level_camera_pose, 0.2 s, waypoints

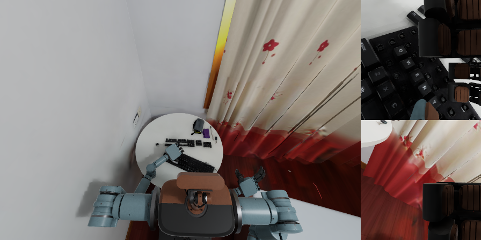R 488 1034 367, 1 62 78, -100 2 -1, 144, tips -79 -43 124, -125 -203 92, -100 -217 87, -14 -82 62, 6 -92 53. L -14 1137 550, -21 96 20, 49 -8 87, 28, tips -72 80 103, -72 116 108, -51 129 109, -12 82 61, 8 92 54. Camera 1176, 1 77 64, 100 -1 0
R622759342501562578400502499144t500500500i500500500m500500500r500500500l500500500 L496784388479596520549492587028t500500500i500500500m500500500r500500500l500500500

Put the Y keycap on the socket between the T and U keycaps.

Ri500499499m500500499 L497782392477596519546494589039t500499501i498506502m498506502
